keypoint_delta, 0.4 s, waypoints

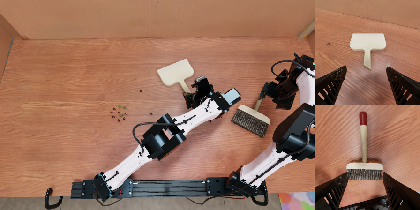R 481 789 321, -1 100 -1, 86 0 -51, 75. L 164 816 385, -36 58 73, 90 2 43, 87. Camera 897, 0 93 36, 100 0 0

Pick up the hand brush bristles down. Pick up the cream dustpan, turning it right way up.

R498559511509501495491500505 L486542527498500498505498504
